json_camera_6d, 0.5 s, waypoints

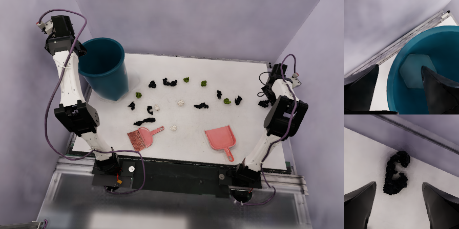R 559 -88 1039, 59 20 78, 31 84 -45, 70. L -454 -258 833, -58 -20 79, 63 -72 29, 66. Camera 947, 1 -46 -89
{"right": {"position": [0.559, -0.088, 1.039], "rotation": [0.744, -0.506, -0.437, 0.308, 0.839, -0.448], "gripper": 0.070}, "left": {"position": [-0.454, -0.258, 0.833], "rotation": [-0.511, -0.667, -0.542, 0.633, -0.719, 0.288], "gripper": 0.066}}

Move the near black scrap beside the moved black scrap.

{"right": {"position": [0.583, -0.092, 1.041], "rotation": [0.729, -0.490, -0.478, 0.289, 0.853, -0.434], "gripper": 0.070}, "left": {"position": [-0.454, -0.258, 0.833], "rotation": [-0.507, -0.672, -0.539, 0.636, -0.714, 0.292], "gripper": 0.066}}
